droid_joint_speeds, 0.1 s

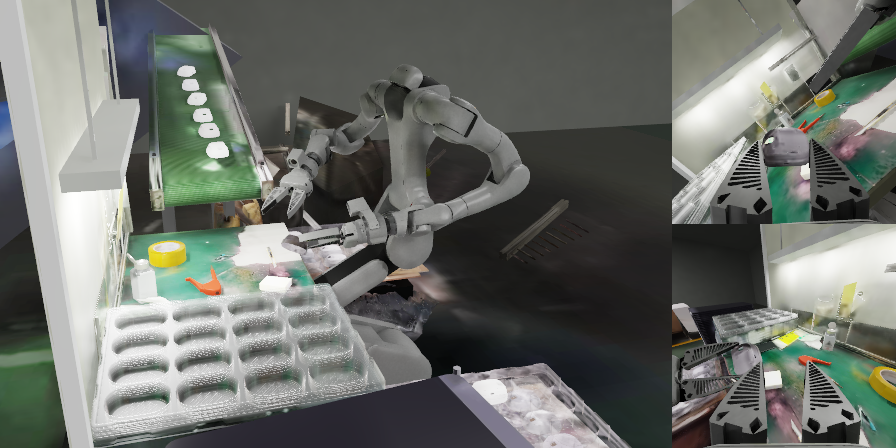R joints -97 -57 -12 -153 57 -38 -13, 433 22 459, 65 67 -38, 72 -70 -1, 75. L joints 146 -5 -2 -139 39 -13 -8, 397 168 409, 98 -17 -13, -21 -78 -59, 84. Camera 883 1744 1064, -33 -88 -34, -94 35 0

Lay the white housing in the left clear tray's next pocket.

[0.00, 0.00, 0.00, 0.00, 0.00, 0.00, 0.00, 0.36, 0.35, -0.05, -0.38, 0.20, -0.83, -0.33, 0.45, 0.33]
